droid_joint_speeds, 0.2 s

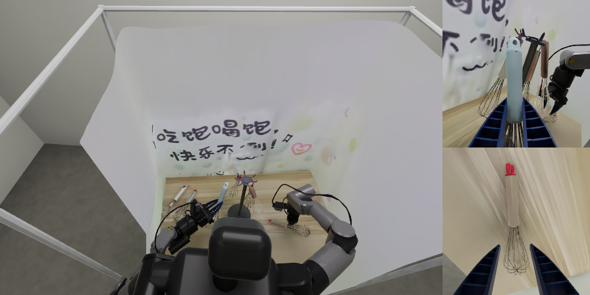R joints -58 -64 65 -77 103 -73 46, 397 -364 103, -2 -7 -100, 95 -31 0, 43. L joints 6 33 -20 -117 -56 -21 -9, 379 39 301, 65 -76 9, -73 -59 34, 19. Camera -106 18 1350, 62 3 -78, 7 -100 2

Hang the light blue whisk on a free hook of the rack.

[0.00, 0.00, 0.00, 0.00, 0.00, 0.00, 0.00, 0.58, -0.18, 0.02, 0.29, 0.12, 0.21, -0.92, 0.37, 1.00]
